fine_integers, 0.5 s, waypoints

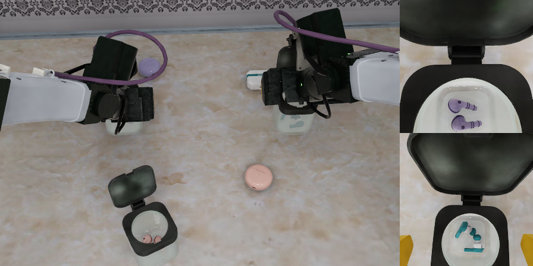R 452 -206 104, 64 3 -76, 4 -100 -1, 93. L 472 134 55, 66 -3 -75, -2 -100 2, 78. Camera -120 5 703, 62 -3 -78, -5 -100 0
45240,-20630,10352,-29327,-579,-10704,9272,47208,13379,5547,29150,-138,10967,7830

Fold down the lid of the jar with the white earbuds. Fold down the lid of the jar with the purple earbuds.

53622,-20855,17139,-29271,-497,-11344,2817,48702,14655,15497,29533,-398,11120,8893
